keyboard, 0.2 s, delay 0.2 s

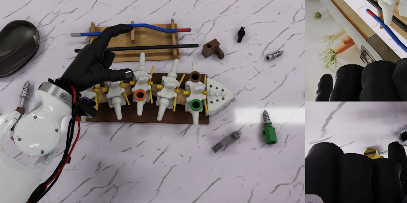R 476 682 198, -52 80 29, -51 -3 -86, 31, tips -20 -122 209, -9 -158 202, -24 -125 103, -9 -127 94, 10 -120 89. L -60 549 300, 100 3 5, -5 16 99, 94, tips -54 94 199, -40 216 196, -15 136 94, 0 136 82, 16 127 79. Camera 700, -2 93 36, 100 2 0

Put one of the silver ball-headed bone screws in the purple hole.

R> f1 x2
